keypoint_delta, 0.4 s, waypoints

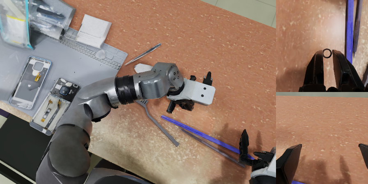R 316 642 89, 20 35 91, 97 5 -23, 81. L 148 674 180, 49 84 -23, -41 -2 -91, 13. Camera 731, 0 95 31, 100 0 0

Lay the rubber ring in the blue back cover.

R500500500 L347491495528500562499500555
